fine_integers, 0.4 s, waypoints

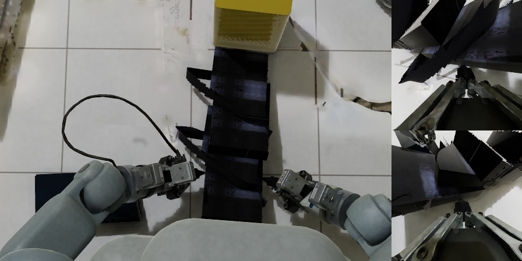R 226 -111 50, 28 63 -73, 92 -40 1, 0. L 230 31 52, 21 -65 -73, -95 -30 -1, 0. Camera 99 36 1434, 16 1 -99, 7 -100 0
22595,-11060,4960,-21740,-14253,-8687,0,22975,3085,5230,20767,-15287,8281,0

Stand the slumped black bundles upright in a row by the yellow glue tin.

23559,-9784,6193,-21436,-14155,-8858,0,23915,1913,6456,20507,-15195,8457,0
